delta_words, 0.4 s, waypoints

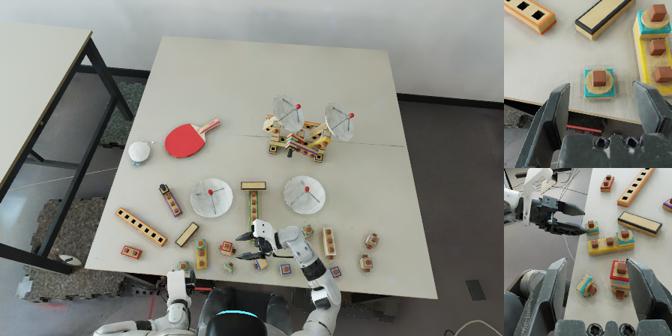R -28 895 201, -94 34 -10, -3 20 98, 51. L -218 1012 149, -12 52 85, 99 1 13, 56. Camera 1050, 1 88 47, 100 -1 0

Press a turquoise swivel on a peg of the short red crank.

R right 0 tipaway 0 open 1 L left 5 down 23 away 23 tipaway 1 tipright 1 open 1
